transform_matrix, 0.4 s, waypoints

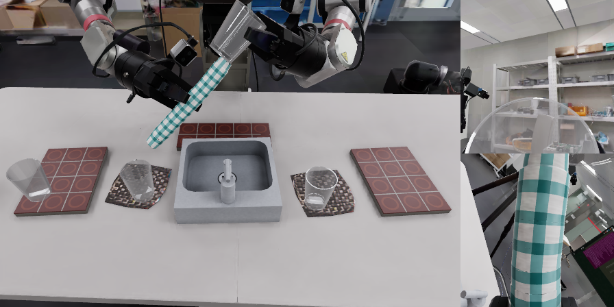R 312 -60 256, 65 76 -1, 50 -43 75, 32. L 266 41 384, 39 -78 50, -89 -45 0, 66. Camera 811 32 600, -72 -1 -69, -2 100 0
right matrix: -0.568 0.499 0.654 0.312 0.496 -0.427 0.756 -0.060 0.657 0.754 -0.005 0.256; gripper: 0.032
left matrix: -0.224 -0.895 0.386 0.266 0.444 -0.446 -0.777 0.041 0.868 -0.003 0.497 0.384; gripper: 0.066

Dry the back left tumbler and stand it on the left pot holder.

right matrix: -0.537 0.538 0.650 0.313 0.418 -0.499 0.759 -0.063 0.733 0.679 0.043 0.262; gripper: 0.000
left matrix: -0.225 -0.896 0.383 0.262 0.445 -0.444 -0.778 0.047 0.867 -0.004 0.499 0.378; gripper: 0.025
